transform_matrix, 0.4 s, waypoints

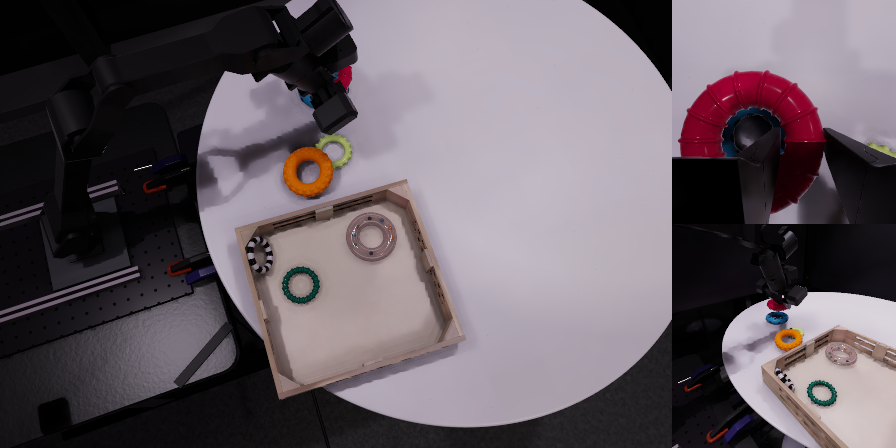R 504 66 81, 46 11 -88, 13 -99 -6, 25. Camera 340 -409 899, 10 28 -95, 94 -33 0
matrix: 0.878 0.128 0.460 0.504 0.085 -0.990 0.113 0.066 0.470 -0.060 -0.881 0.081; gripper: 0.025

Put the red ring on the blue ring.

matrix: 0.872 0.162 0.461 0.506 0.112 -0.985 0.134 0.082 0.476 -0.066 -0.877 0.056; gripper: 0.000
